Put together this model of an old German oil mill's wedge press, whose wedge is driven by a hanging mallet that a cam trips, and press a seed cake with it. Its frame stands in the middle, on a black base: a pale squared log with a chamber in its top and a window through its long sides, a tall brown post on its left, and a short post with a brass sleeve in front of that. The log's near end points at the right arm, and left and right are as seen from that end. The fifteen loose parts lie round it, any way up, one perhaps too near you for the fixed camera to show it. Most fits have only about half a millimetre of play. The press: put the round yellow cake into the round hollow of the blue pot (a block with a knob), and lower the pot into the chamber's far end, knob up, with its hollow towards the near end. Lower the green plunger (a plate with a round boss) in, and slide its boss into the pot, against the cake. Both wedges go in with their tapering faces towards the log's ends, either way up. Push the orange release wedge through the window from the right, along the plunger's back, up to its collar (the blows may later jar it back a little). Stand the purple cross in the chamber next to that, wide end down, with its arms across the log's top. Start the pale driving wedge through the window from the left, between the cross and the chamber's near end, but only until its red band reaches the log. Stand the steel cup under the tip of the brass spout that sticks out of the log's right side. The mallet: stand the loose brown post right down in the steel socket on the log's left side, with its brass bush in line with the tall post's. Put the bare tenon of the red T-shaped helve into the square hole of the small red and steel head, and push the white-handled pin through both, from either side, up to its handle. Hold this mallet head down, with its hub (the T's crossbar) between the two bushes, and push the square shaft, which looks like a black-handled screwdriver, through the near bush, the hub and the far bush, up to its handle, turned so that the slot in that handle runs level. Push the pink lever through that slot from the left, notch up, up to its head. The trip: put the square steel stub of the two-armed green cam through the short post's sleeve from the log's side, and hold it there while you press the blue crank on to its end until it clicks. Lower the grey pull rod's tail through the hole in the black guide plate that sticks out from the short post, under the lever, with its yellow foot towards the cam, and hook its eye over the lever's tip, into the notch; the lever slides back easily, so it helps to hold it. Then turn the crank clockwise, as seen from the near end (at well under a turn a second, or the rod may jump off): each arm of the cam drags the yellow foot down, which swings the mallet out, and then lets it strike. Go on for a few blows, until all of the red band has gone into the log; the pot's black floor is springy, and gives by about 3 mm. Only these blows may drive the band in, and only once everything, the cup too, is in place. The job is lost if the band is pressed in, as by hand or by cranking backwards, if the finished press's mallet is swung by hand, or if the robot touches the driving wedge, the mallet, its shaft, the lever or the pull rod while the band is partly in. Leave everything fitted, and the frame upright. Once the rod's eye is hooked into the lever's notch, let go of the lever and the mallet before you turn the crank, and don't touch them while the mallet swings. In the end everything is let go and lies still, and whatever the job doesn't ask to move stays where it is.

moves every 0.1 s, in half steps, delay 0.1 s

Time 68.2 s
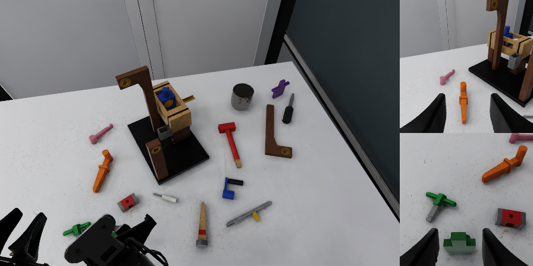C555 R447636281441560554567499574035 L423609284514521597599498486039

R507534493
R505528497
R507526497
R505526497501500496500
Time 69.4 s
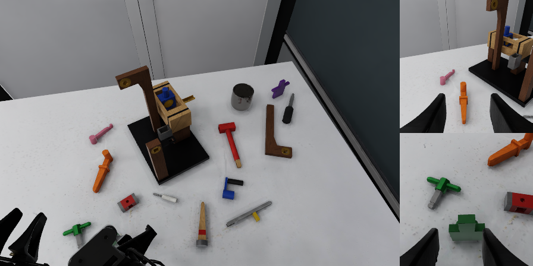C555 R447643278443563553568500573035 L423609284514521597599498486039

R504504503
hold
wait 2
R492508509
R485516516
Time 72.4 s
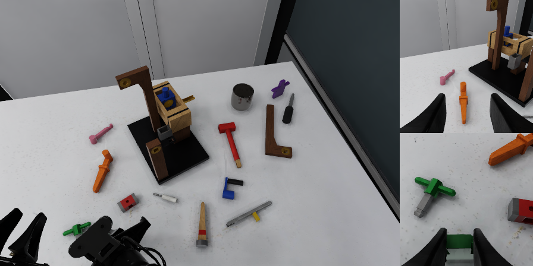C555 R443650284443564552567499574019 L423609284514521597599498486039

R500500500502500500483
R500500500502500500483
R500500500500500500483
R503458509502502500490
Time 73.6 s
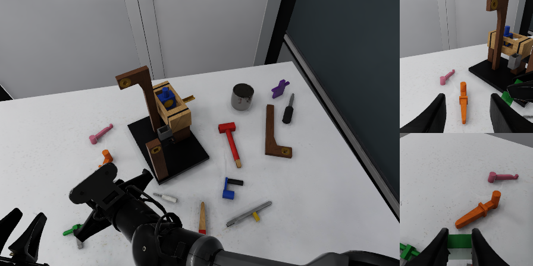C555 R445624306437549560568498573018 L423609284514521597599498486039

R537440579509500506490
R537450569508502501490
R539456568504502499490
R541458568503504496490
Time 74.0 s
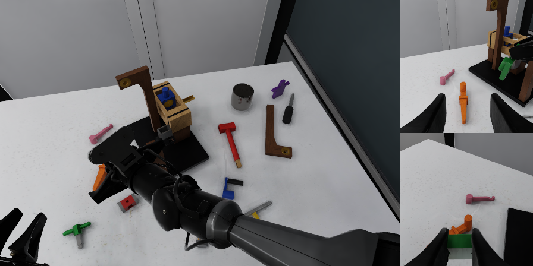C555 R450616319436544563569496572018 L423609284514521597599498486039

R545460569503506496490
R545458569
R545458569499504496490
R542458566
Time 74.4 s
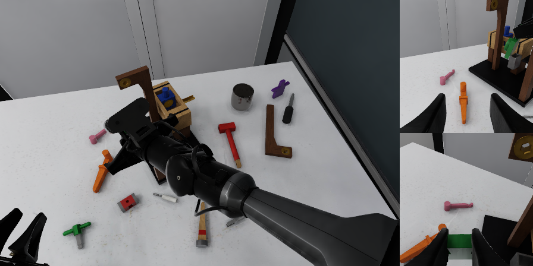C555 R457611331439544566571494570018 L423609284514521597599498486039

R537460567494502499490
R533464568490500498490
R524476551492500499490
R528488551489504496490
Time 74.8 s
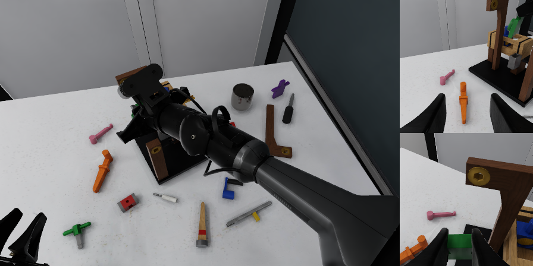C555 R463603343440546566572495569018 L423609284514521597599498486039

R535494559485510491490
R528498547487510494490
R538502553485516491490
R541504560485520491490
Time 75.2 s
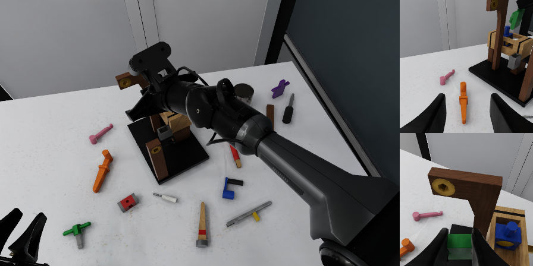C555 R468602351445552565575497566018 L423609284514521597599498486039

R533504546487516494490
R536508549487518494490
R535508546489518494490
R531508544489516494490
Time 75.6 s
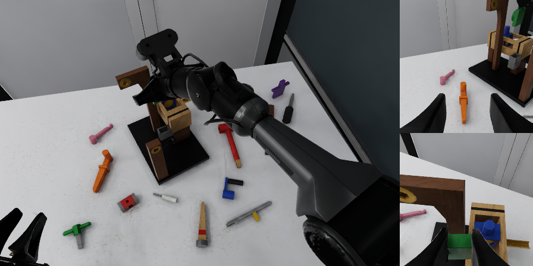C555 R472603360453558566581498559018 L423609284514521597599498486039

R525518535492514497490
R516526525494510497490
R509528518496506499490
R505524517496506499490
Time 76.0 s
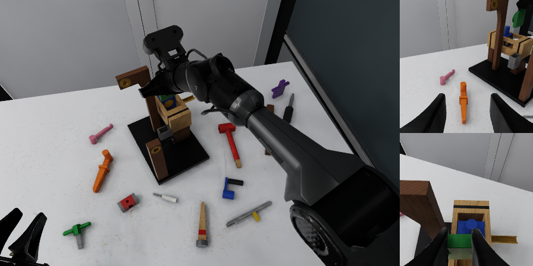C555 R476607365459562567584498554018 L423609284514521597599498486039

R506516515
R506510515
R504508513
R504508515502504502490
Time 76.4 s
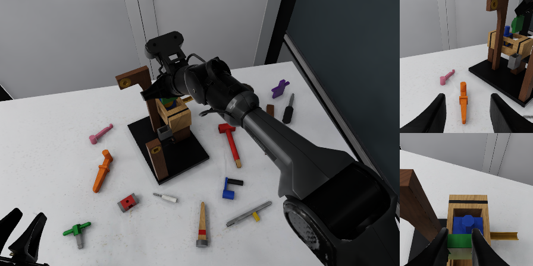C555 R476611366461564566585498552018 L423609284514521597599498486039

R504508515
R504504511
R505500509
R505498507
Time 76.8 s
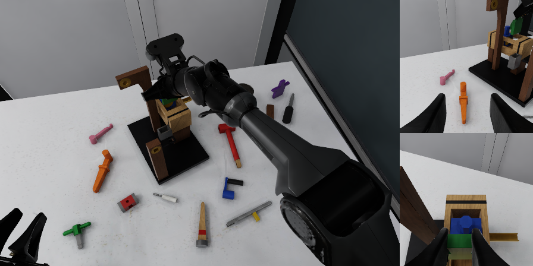C555 R476612367461564566586498551018 L423609284514521597599498486039

R505498505
R505498505
R505498505
R503500505
hold
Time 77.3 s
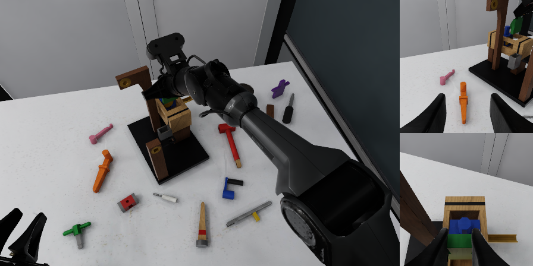C555 R477612368461563567586498551018 L423609284514521597599498486039

hold
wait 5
R500504500498502498490
R502510500
R500514500
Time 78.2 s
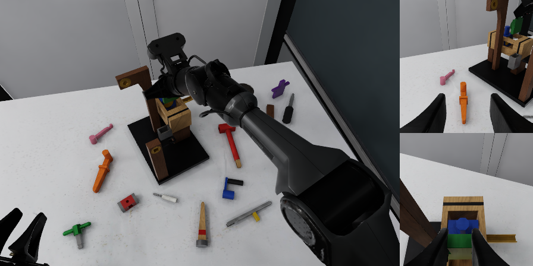C555 R477613369462564567587498550018 L423609284514521597599498486039

R498516498
R498514498
R496510497
R496506499
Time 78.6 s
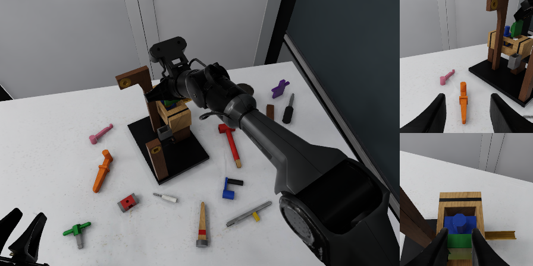C555 R478615369463564567587498549018 L423609284514521597599498486039

R494504497
R494504497
R494506497
R494506497
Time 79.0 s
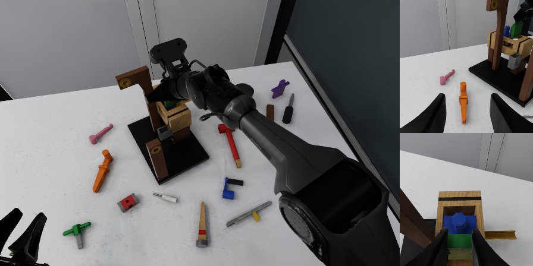C555 R478616369463564567587498549018 L423609284514521597599498486039

R494506497
R495510495
R495516495
R495516495
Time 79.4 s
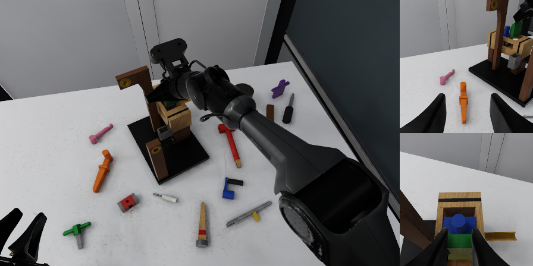C555 R478616369463563568587498549018 L423609284514521597599498486039

R495514493
R495514493
R497516493
R497516493
R495514493
R497514493
R497514493
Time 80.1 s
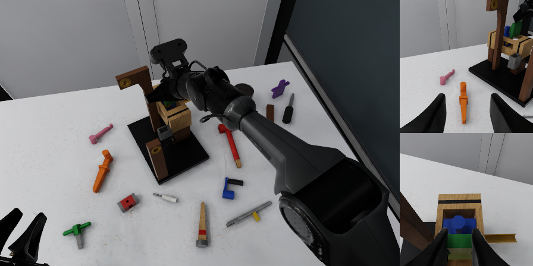C555 R477616369462562568587498549018 L423609284514521597599498486039

R497514493
R497512493
R497512493
R499512496
R499510496
R501510496
R501510496
R502508498
R502508498
R502508498
R500508498
R500508498
R502508498
R502506498
R500506498
R500504498
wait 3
R500500500
R500496498
R500492498
R501490496
R499486496
R499482496
R499484496
R501486496
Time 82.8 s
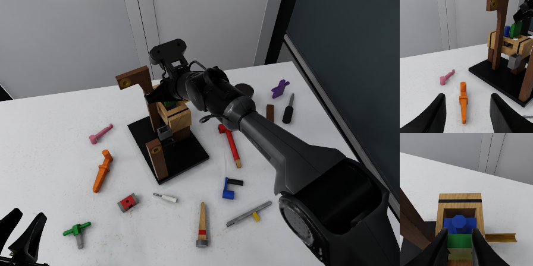C555 R477616369463563568587497550018 L423609284514521597599498486039

R500488498
R500488498
R500490498
R500490498
R500492498
R500492498
R500494498
R500496498
R500496500
R500498500
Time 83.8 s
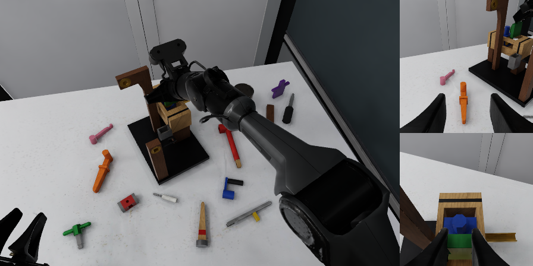C555 R477616369463563568587497550018 L423609284514521597599498486039

R500502500
R500504500
hold
hold
hold
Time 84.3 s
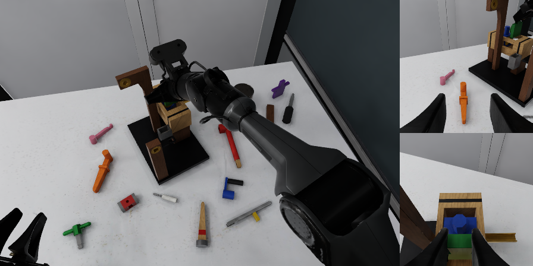C555 R477616369462562569587497550018 L423609284514521597599498486039

hold
R500498502
R502494502
R500490502
R500486502
R500484502
R500480502
R500480502
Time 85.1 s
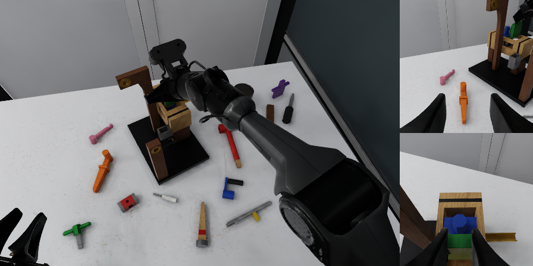C555 R477616369463564568587498550018 L423609284514521597599498486039

R499476504
R496450513513500508490
R495434515516500511490
R495434515516500511490
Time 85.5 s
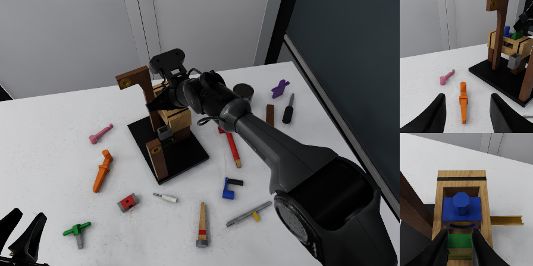C555 R478623366466570563587498550018 L423609284514521597599498486039

R495434515516500511490
R495436515517500509490
R496440513515500509490
R496452511513500506490
R497470508510500504490
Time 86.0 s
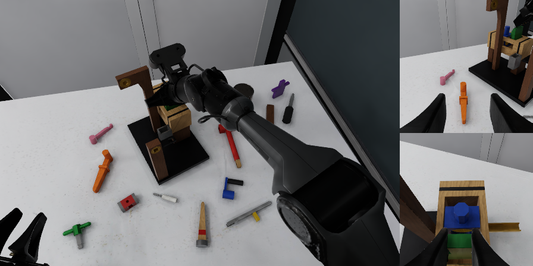C555 R477618367464566565587498550018 L423609284514521597599498486039

R499488506
hold
R502506500
R502508500
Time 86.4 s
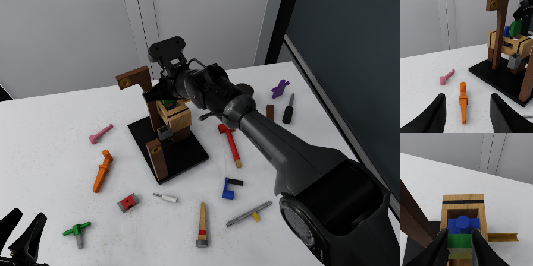C555 R477614368462563568587499550018 L423609284514521597599498486039

R504508501
R502506500
R502506500
R502506500
R502506500
R502506500
R500506498
R502504500
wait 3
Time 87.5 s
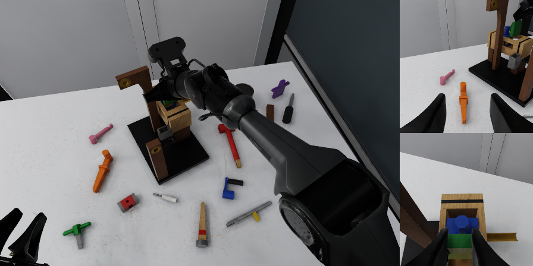C555 R477615369463563568587498550018 L423609284514521597599498486039

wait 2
R500502498
R500504498
R500506498
R500506498498498500490
R500504500
R498504500
R498504500
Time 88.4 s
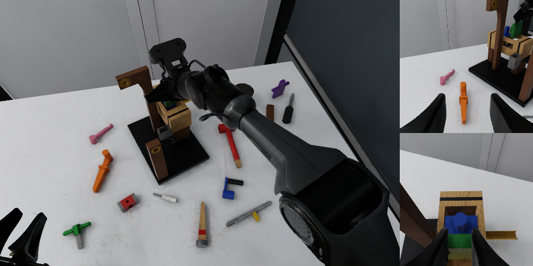C555 R477616368463564567587498550018 L423609284514521597599498486039

R498504500
R498504500
R498504500
R498506500
R498506500
R498510500
R496516499
R498514500
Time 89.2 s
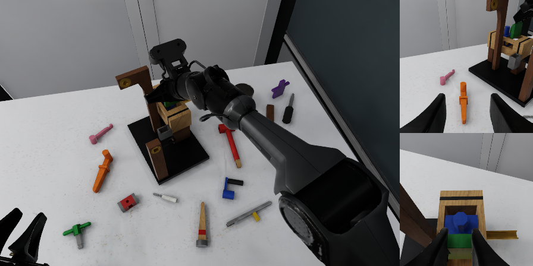C555 R477616368462564567587499550018 L423609284514521597599498486039

R498514500
R498512500
R498510500
R498510500
R498510500
R498508500
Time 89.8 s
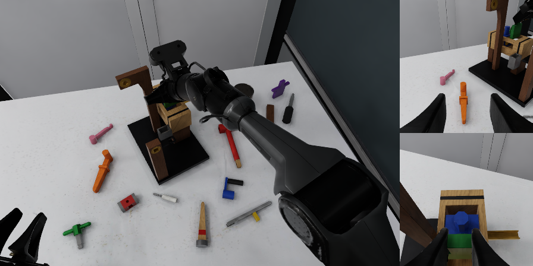C555 R477617368462564567587499550018 L423609284514521597599498486039

R498506500
hold
R500494500
R498492500
